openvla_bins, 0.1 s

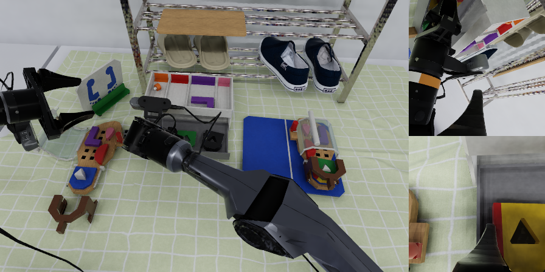R -123 1 708, -5 2 100, 99 11 4, 51. L -255 -76 542, 71 -23 67, -44 -88 16, 71. Camera 579, 2 -64 -77

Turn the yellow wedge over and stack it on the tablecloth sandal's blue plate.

129 127 126 128 130 128 29 128 128 128 128 128 128 184
